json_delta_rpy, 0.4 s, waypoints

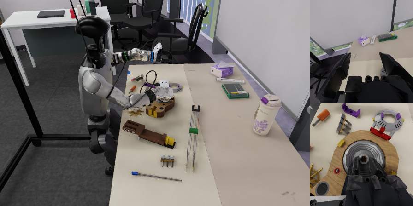R 313 73 36, -12 70 -71, 99 12 -4, 23. L 373 334 177, 97 20 -14, 16 -94 -29, 69. Camera 257 -963 768, 1 81 -59, 100 -2 0

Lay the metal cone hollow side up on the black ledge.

{"right": {"position": {"x": -0.1, "y": 0.0, "z": -0.7}, "rotation": {"roll": -0.5, "pitch": 0.0, "yaw": -0.1}, "grip": 0.45}, "left": {"position": {"x": 0.1, "y": -0.3, "z": 0.2}, "rotation": {"roll": -0.1, "pitch": -0.1, "yaw": -0.1}, "grip": 0.84}}
